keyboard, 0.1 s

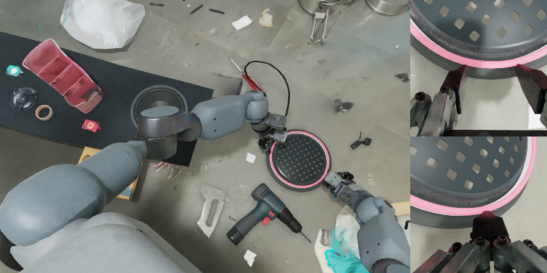R 466 1155 267, -7 79 61, 53 -49 69, 0. L 259 1159 366, 37 92 -16, -39 0 -92, 50. Camera 1039, 0 94 33, 100 0 0

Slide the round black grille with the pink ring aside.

R> f2 L> f2
